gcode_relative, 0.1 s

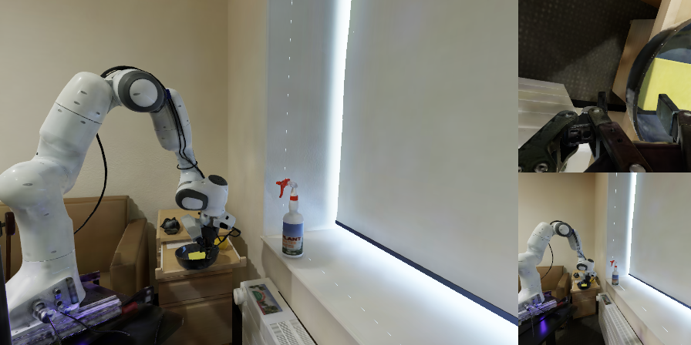R 479 -136 8, 17 33 -93, 47 80 37, 50. Camera -380 -805 479, 89 44 -13, 45 -89 1

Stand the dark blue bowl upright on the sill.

G91 G1 X1.2 Y1.7 Z-5.5 A0.0 B0.0 C0.0 S50.8
